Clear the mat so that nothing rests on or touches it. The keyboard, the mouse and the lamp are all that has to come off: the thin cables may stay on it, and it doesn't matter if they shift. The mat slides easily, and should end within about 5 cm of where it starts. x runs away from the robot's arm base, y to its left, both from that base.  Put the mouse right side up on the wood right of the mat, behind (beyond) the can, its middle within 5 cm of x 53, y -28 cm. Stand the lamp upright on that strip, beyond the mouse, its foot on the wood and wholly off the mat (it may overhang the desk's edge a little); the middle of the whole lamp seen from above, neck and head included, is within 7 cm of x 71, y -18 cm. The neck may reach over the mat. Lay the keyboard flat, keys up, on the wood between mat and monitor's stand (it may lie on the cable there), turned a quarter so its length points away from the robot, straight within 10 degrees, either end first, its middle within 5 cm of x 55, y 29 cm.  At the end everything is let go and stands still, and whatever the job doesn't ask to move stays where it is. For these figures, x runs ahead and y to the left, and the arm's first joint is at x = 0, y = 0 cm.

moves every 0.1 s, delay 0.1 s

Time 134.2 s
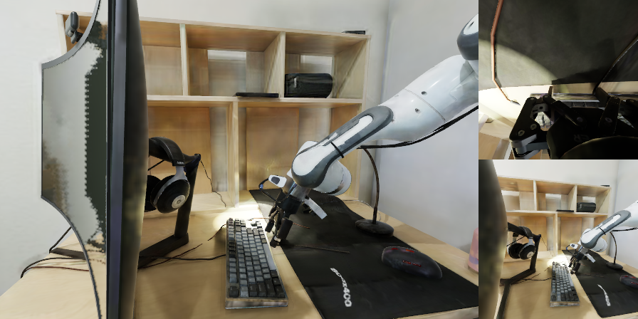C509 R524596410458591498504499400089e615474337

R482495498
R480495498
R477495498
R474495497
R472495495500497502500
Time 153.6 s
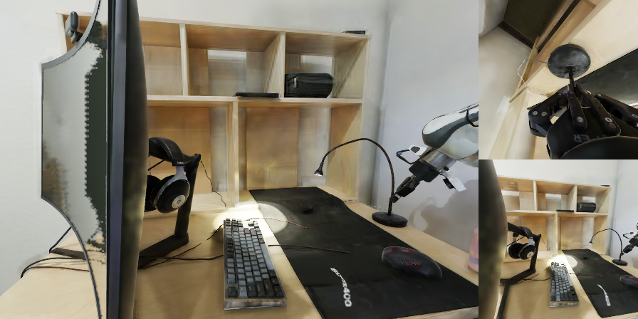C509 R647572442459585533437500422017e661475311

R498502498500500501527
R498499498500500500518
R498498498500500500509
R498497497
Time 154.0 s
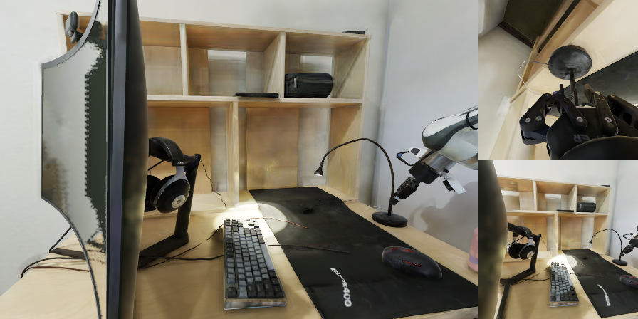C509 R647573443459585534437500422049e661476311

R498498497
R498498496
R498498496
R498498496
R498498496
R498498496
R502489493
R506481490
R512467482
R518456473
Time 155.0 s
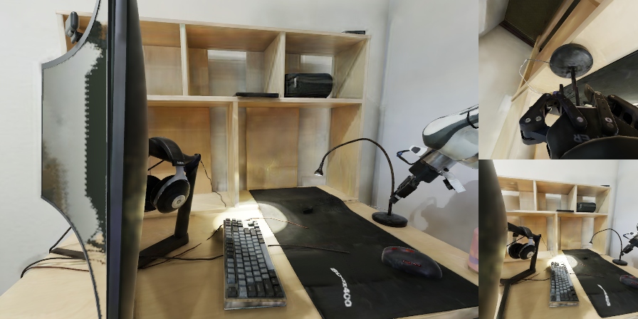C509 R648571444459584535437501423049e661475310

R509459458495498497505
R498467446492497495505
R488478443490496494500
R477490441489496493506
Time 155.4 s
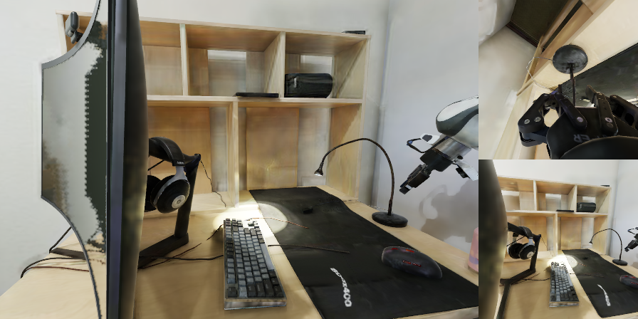C509 R653560438461585535437503422055e663467304

R472498440488498492506
R470503439488499491500
R479503451491500492500
R481503452492501491505
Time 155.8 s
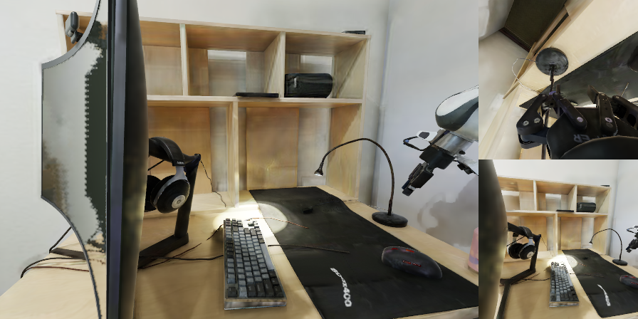C509 R644559426464589527442501419061e660457299

R482504451492501490505
R479505446491501489500
R485503456493501491500
R484502454493501491506
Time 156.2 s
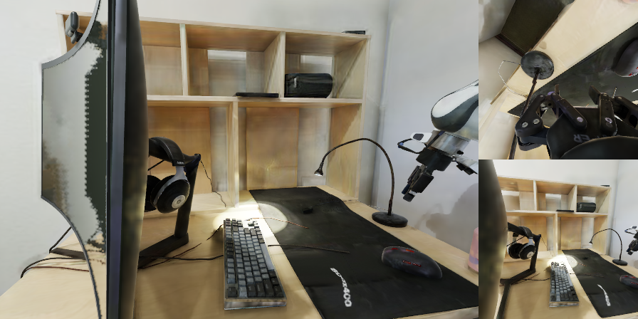C509 R638561416469593521444500417066e656449296

R484502453493501490506
R481504448492501489500
R487503457494502490500
R486503455494502490506
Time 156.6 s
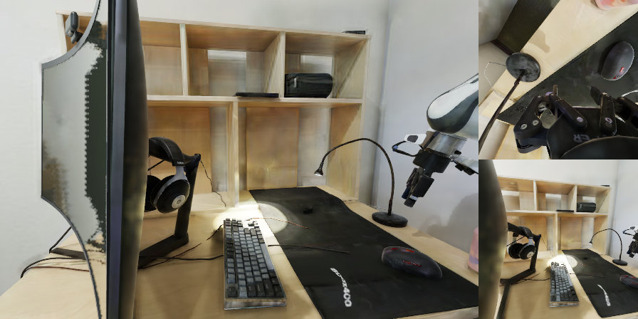C509 R631562407475596515446499416072e650442294

R486503453494502489506
R482504448493501488500
R489503458494502490500
R488503456494502489505
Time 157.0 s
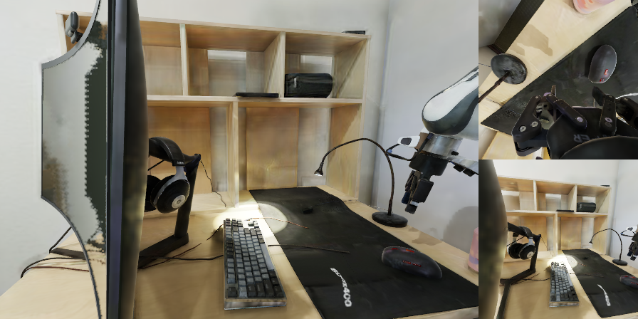C509 R624563397481598510448499415078e643436292

R489503456495502489505
R488504456495502489500
R491504461495502490500
R495503464496502490500
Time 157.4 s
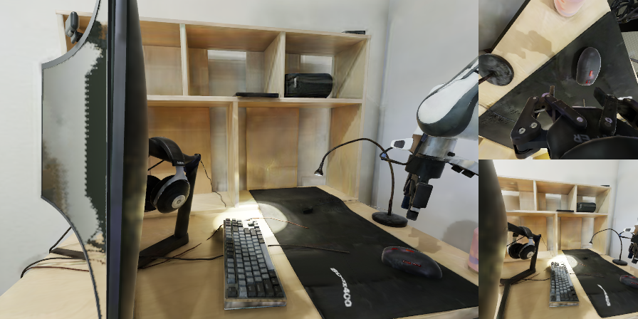C509 R618564388487599506449499414083e636431290

R498502469496502491500
R498502472497503492500
R499502475497503493500
R500502477498503494500
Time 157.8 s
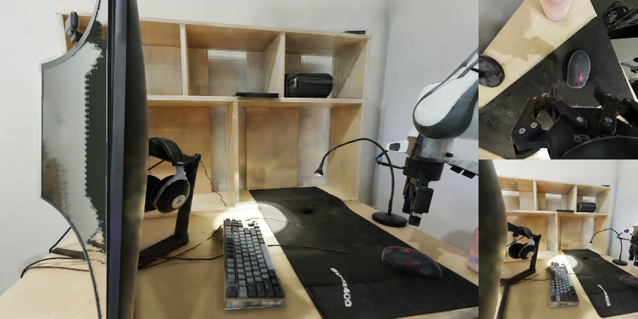C509 R614565382493600503451499413083e630427289

R502502480498503494500
R502502481498504495505
R502502482498504495505
R501502482498504495500
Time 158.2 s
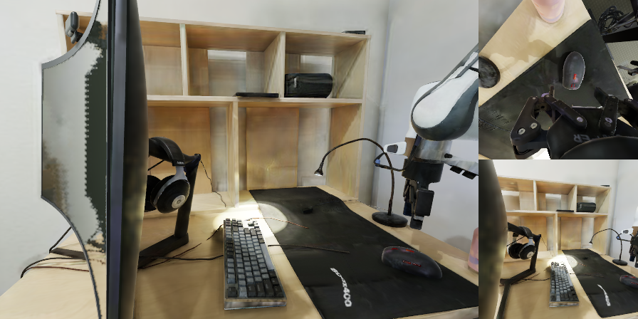C509 R613565379496600501451499413087e626426288

R501501484499504496500
R503501486499504496500
R504501488499504497500
R506501489499504497500
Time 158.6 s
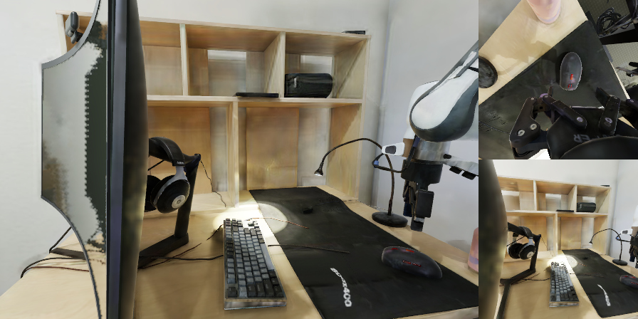C509 R612566377498600501452500412088e624425288

R505501490499504498500
R505501491499504498500
R505501491499504498500
R505501491499504498500
R505501491499504498500
R505501491499504498500
R504500492499504498500
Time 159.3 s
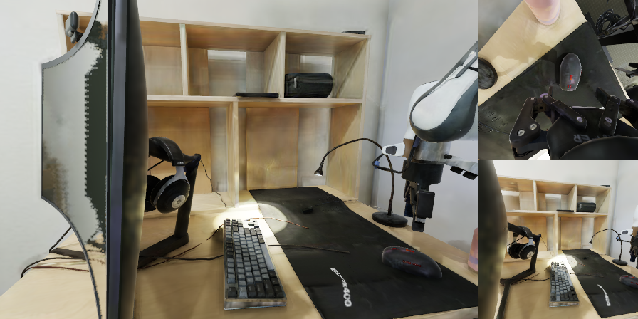C509 R612566376499600500451500413088e623424287

R503500494500503499500
R501499497
hold
hold
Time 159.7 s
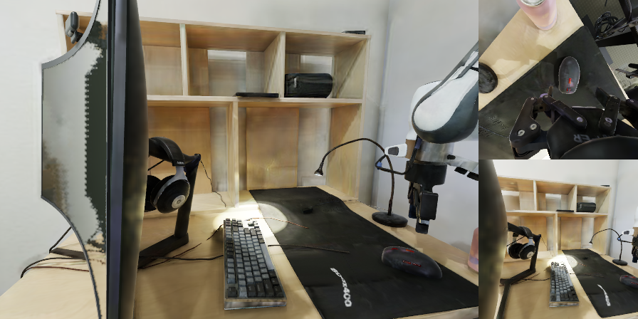C509 R613566374500600500449500414088e622424287

hold
hold
hold
hold
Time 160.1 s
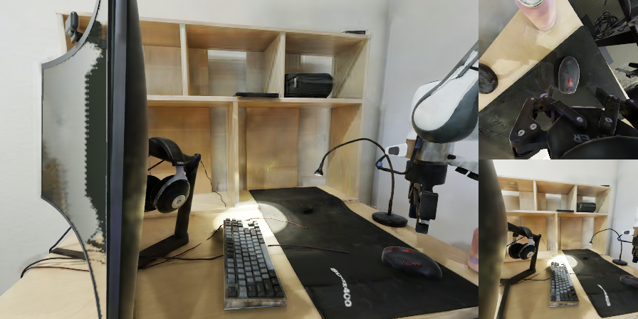C509 R613566374500600500448500414088e621424286

hold
R500510500
R500520500
R500535501500498500500
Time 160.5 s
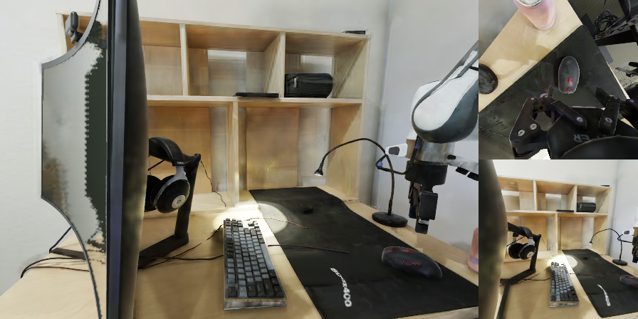C509 R613566374500600500448500415088e622424287

R497546502
R494542502
R493542503498499503500
R495538505
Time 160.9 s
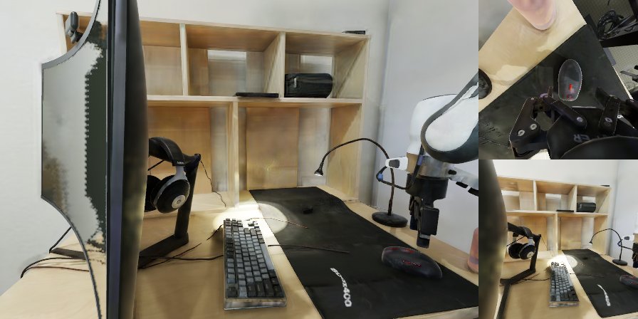C509 R614575373501600501449501414088e626427292

R497535507
R498532507
R498529506
R499526506
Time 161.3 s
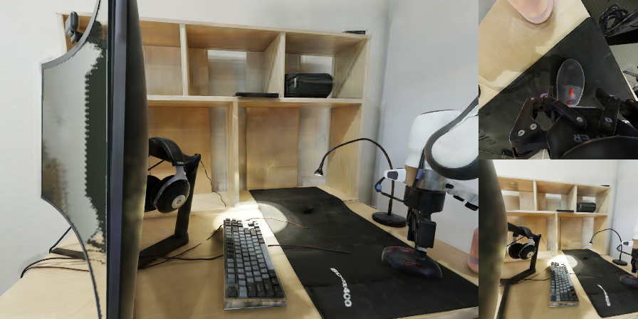C509 R613583373500600500449500414088e631432297

R500524505
R500522505
R500521505
R500521504
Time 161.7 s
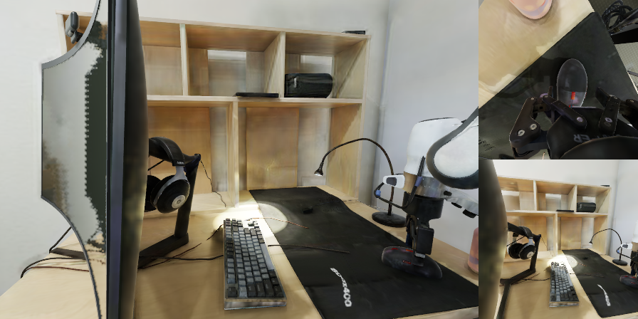C509 R613587374499600500449500414088e633435300

R500521504
R500519503
R501516503
R501514503
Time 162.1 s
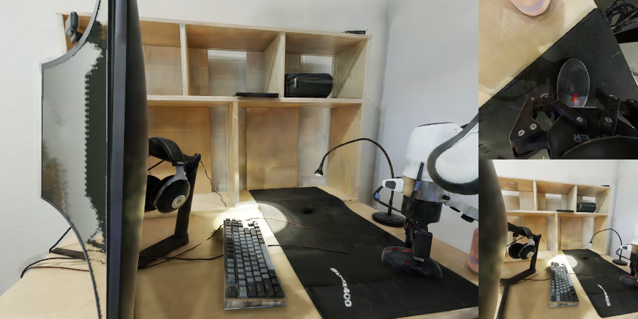C509 R613589374499600500449500414088e634436302

R501512503
R501512503499499499460
R501511502499499499460
R501512502499499499460
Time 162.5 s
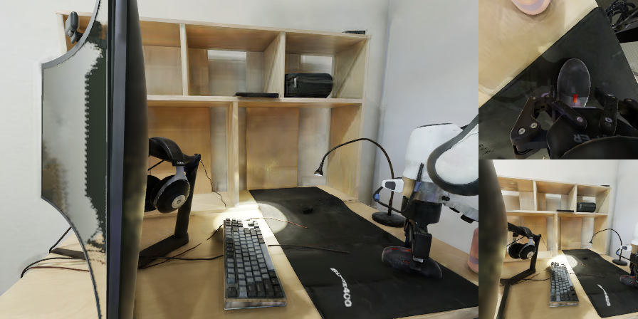C509 R613589374499600500449500414079e634437303

R501512502499498499460
R501512502499498499460
R501512501499498499460
R501512501499499499460
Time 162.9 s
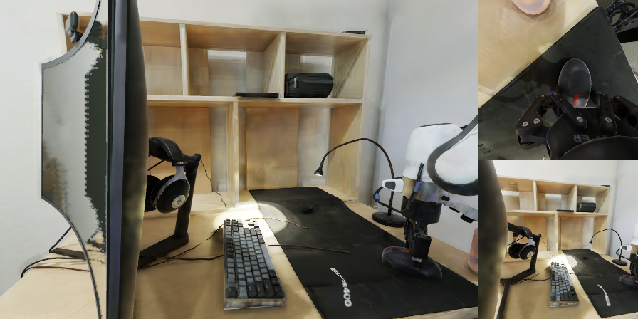C509 R613589374499600501449500414063e634437303

R501512501499499499460
R501512501
R501512501
R501512501
R501511501
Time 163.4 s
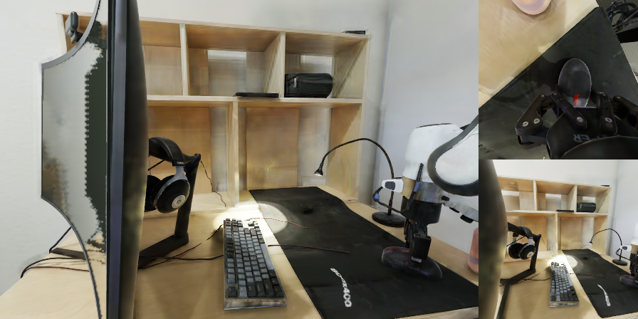C509 R613589374499600501449500414063e634437303

R501511501
R501511501
R501511501
R501511501
R501511501
R501511501
R501511501
R501511501
R501511501
R501511501
R501511501
R501511501
R501511501
R501501501
R501491501
R506478504499502499490
R512466507499506499490
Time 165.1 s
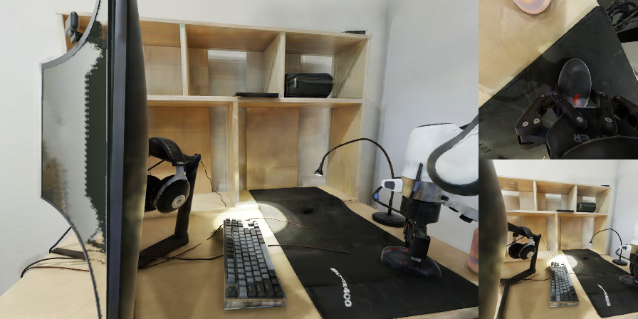C509 R612589375498600501448500415063e634436302

R527470513498512498490
R538480516497517497490
R542491520496520498490
R542499523496523499490
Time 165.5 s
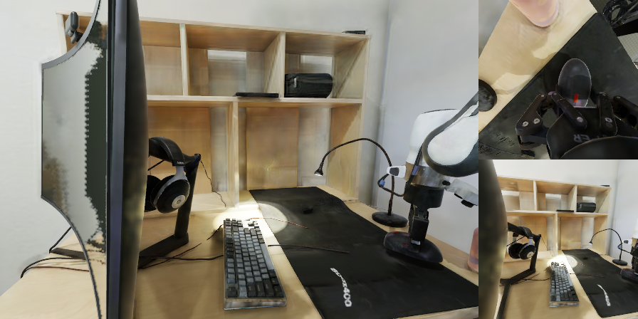C509 R618581380499600503437502422063e633433298

R541503525496524500490
R538507527496525501490
R536509528496525501490
R534510529496525501490
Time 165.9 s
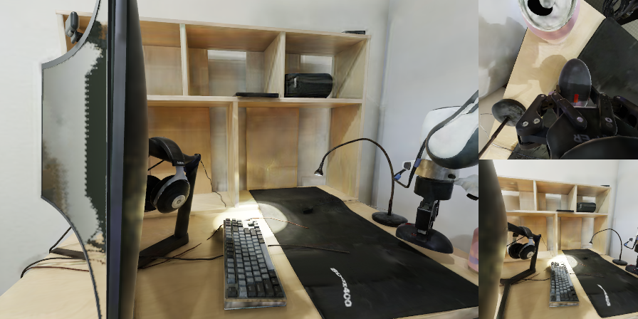C509 R632579388500600504420503440063e636435300

R534510529496525501490
R534509529496525501490
R524509521495518501490
R521511518495516501490
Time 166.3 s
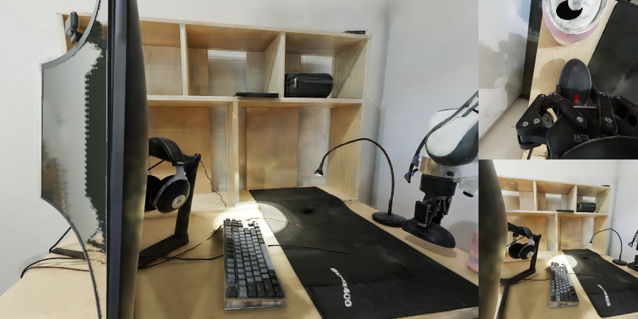C509 R643579396501600504408502461063e639440303

R518513516495515501490
R514512512495512501490
R509517507495508501490
R505521503495505501490
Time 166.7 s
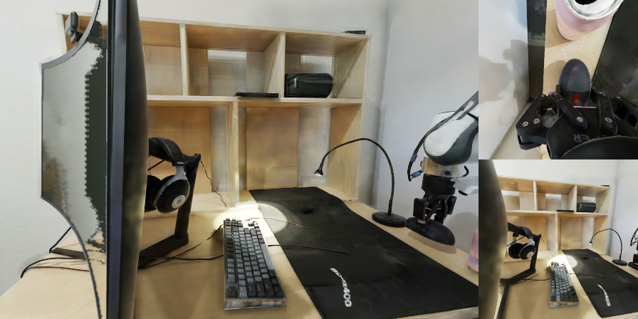C509 R648581401501600504404502474063e641444306

R502521500496503501490
R501521499496502500490
R501519499496501500490
R502518500497501500490
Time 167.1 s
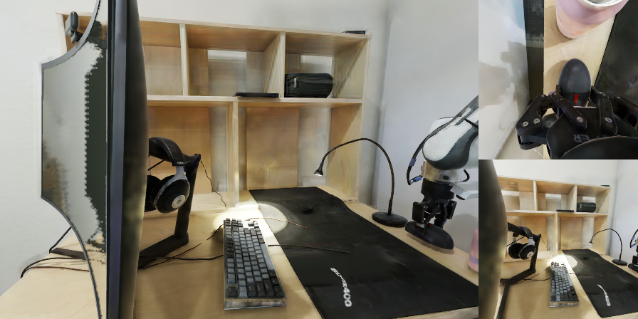C509 R649585402499600502403500477063e642446308

R502515500
R503515500
R503516500
R502516500
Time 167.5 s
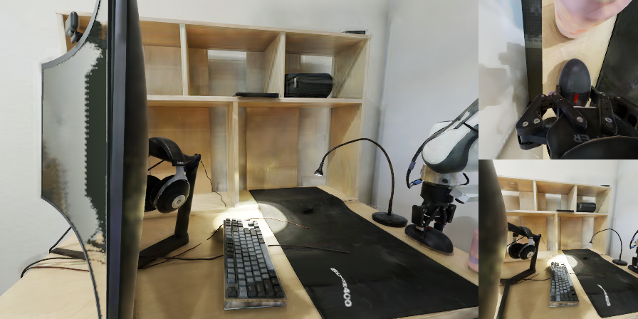C509 R649587401499600502403499477063e643448310

R502514501
R502511501
R503509501
R503508501
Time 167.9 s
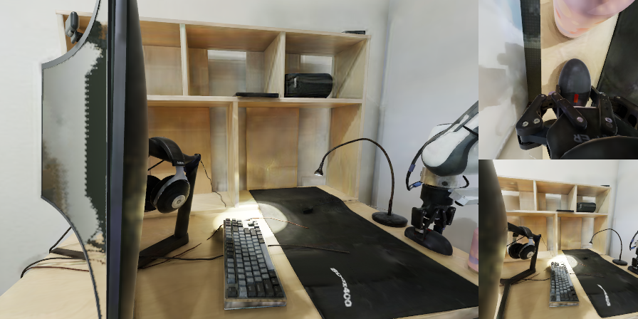C509 R648589401498600501403498478063e643449310

R503508501
R503508500
R502508500
R502506500
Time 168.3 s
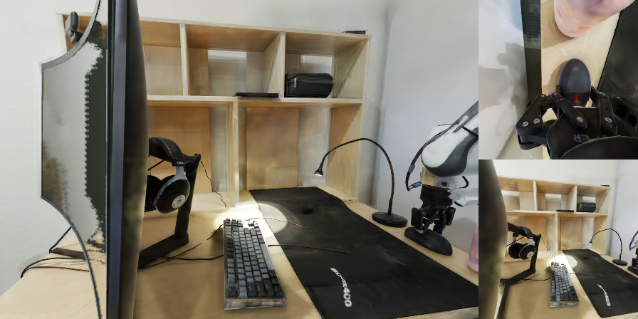C509 R648589402498600501403499478063e643449311

R503505500
R503505500
R503505500
R503505499
R502505499
R502505499
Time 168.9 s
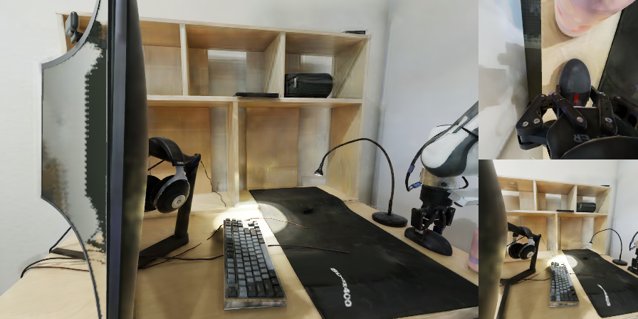C509 R649590402499600501403499478063e643450311

R502504500
R502504500
R502504499
R501504499
R501504499
R501504499
R501504499
R501504499
R501504499
R501503498
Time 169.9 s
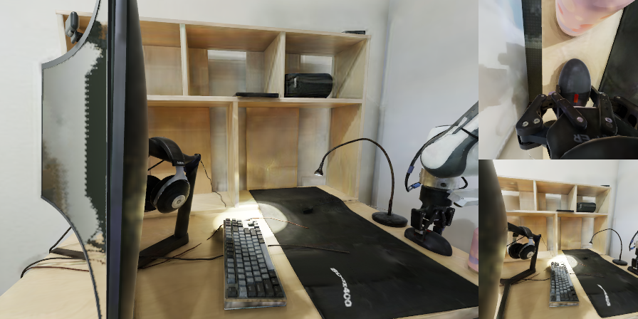C509 R649590402499600501403500478063e643450311

R501503498499500500525
R501503498499500500525
R501503498499500500525
R500502498499500500517
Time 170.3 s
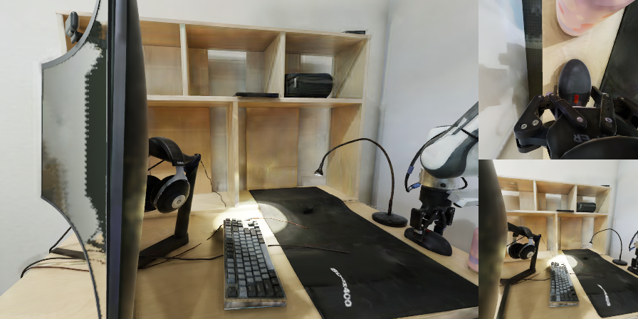C509 R649590402500600501403500477076e643450312

R500500499499500500508
hold
R500498499
R500498499
R500498498
R500498498
R501498498
R501498498
R500489498
R500480498
R500464498
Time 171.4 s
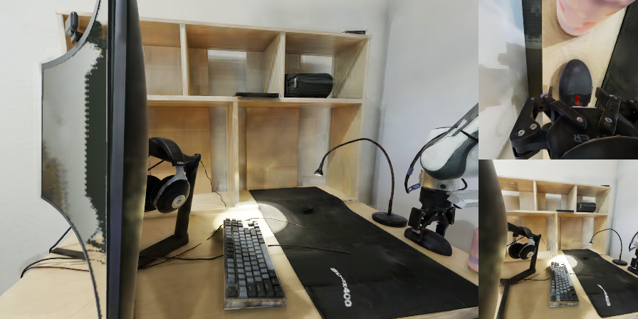C509 R649591402500600501403500478088e643450312

R499450496
R495436490
R491429485
R483427476
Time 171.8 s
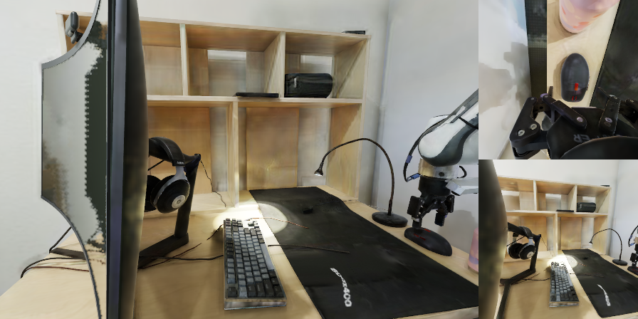C509 R650580405501600502402501479088e641446309

R477429467497498501500
R474438462497498501500
R474445459497498500500
R478457461497498500500
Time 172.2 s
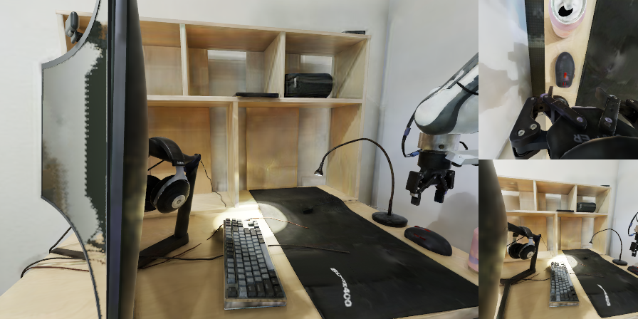C509 R644561403500600502402501479088e634435301

R482467464497498500500
R489480470497498501500
R493489475497498501500
R496495479498498502500
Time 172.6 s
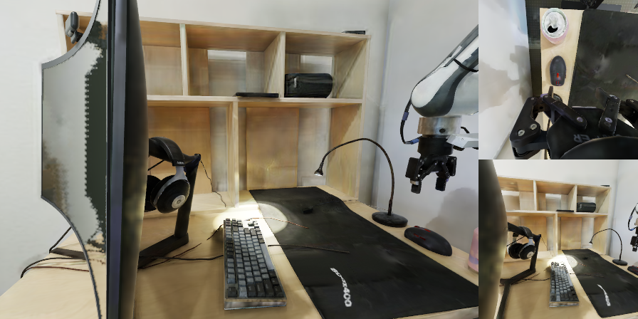C509 R640551399502600502402502479088e626428294

R496498482498498502500
R496498484498498502500
R496498485498498502500
R496497486498498502500
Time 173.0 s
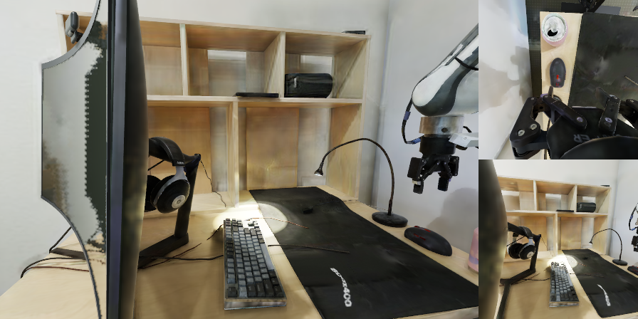C509 R640551397502600501402502479088e625428293

R496497486498498502500
R496497486498498502500
R496497486498498502500
R495497486498498502500
R497497488
R498497491
R498497493
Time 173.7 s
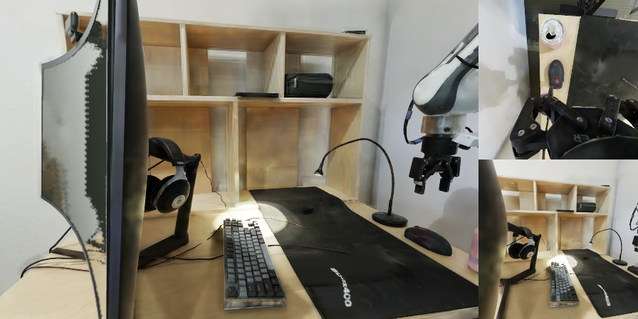C509 R640551395500600500402500478088e625427293

R498498494
R498498495
R498498495
R498498495
R498498495
R498498495
R498498495
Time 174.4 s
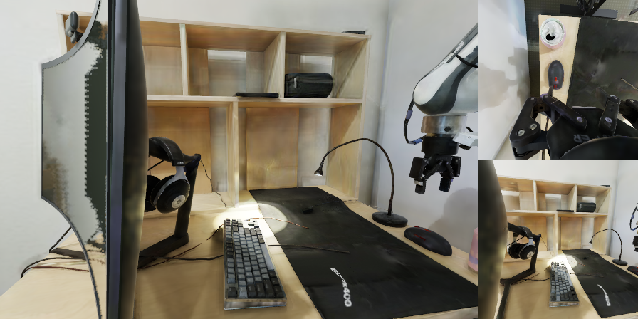C509 R639551395500600500402500478088e624427292

R499498496
R500499497
hold
hold
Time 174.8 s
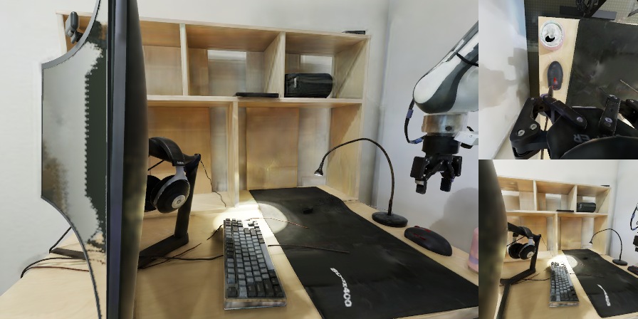C509 R639551394500600500403500477088e624426292

hold
hold
hold
hold
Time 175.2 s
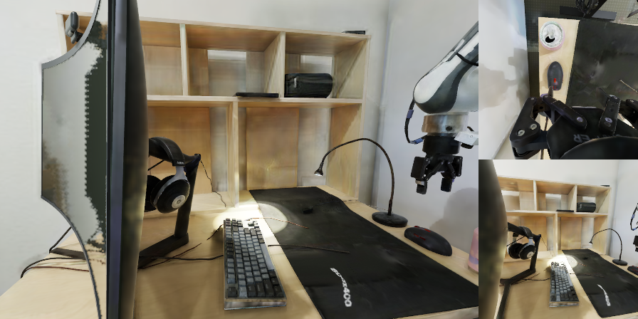C509 R639551394500600500403500477088e623426292

hold
hold
hold
hold
